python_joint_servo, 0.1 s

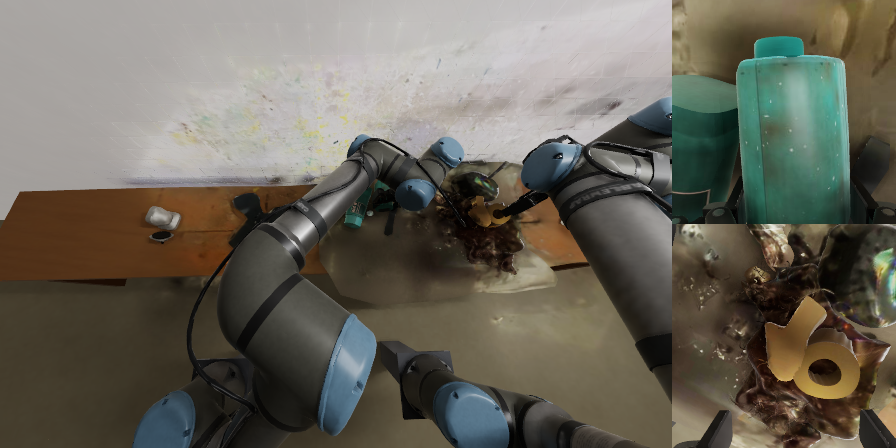R joints -104 -97 -102 -73 90 -44, 469 -550 198, 0 2 -100, 49 -87 -1, 87. L joints -128 -141 -57 -84 103 -38, 545 -219 45, 0 28 -96, -3 -96 -28, 68. Camera 226 -33 757, 34 -2 -94, -3 -100 1
right.servo_j([-1.813, -1.687, -1.780, -1.274, 1.579, -0.760])
right.gripper.move(0.087)
left.servo_j([-2.231, -2.455, -1.000, -1.459, 1.790, -0.659])
left.gripper.move(0.068)

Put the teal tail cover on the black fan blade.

right.gripper.move(0.088)
left.servo_j([-2.238, -2.423, -0.922, -1.566, 1.789, -0.665])
left.gripper.move(0.027)
